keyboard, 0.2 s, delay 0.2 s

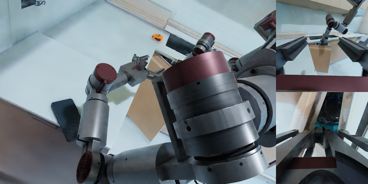R 562 697 1055, 20 81 55, 26 -58 77, 0. L 258 465 704, 67 2 75, 75 -2 -67, 81. Camera 621, 25 66 71, 94 -35 0

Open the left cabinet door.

R> a6 s5 k1 e1
